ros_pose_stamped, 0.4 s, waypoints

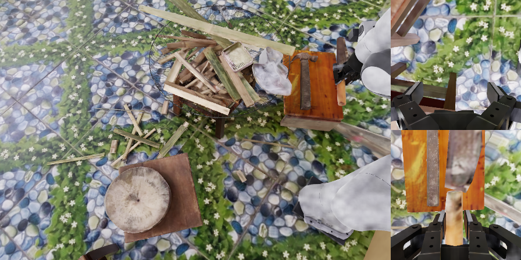R 200 -590 320, -1 -14 -99, -88 -47 8, 23. L 322 274 317, -2 2 -100, -100 2 2, 85. Camera 321 63 987, 24 -30 -92, -80 -60 -2
right_pose: {position: {x: 0.1995, y: -0.5903, z: 0.3199}, orientation: {x: 0.858, y: -0.509, z: 0.030, w: 0.066}}
right_gripper: {position: 0.0230}
left_pose: {position: {x: 0.3224, y: 0.2743, z: 0.3170}, orientation: {x: 0.701, y: -0.713, z: -0.015, w: 0.002}}
left_gripper: {position: 0.0850}

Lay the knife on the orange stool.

right_pose: {position: {x: 0.1979, y: -0.6639, z: 0.2031}, orientation: {x: 0.863, y: -0.500, z: 0.032, w: 0.065}}
right_gripper: {position: 0.0000}
